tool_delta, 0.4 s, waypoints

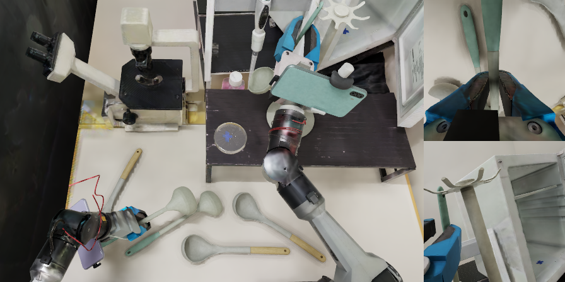R 208 531 517, 29 -17 94, 93 27 -24, 22. L -155 957 204, 23 95 21, -44 -8 89, 9. Camera 1046, 3 90 43, 100 -3 0

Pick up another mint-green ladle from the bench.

R496500453500499500502 L462502461492491539491
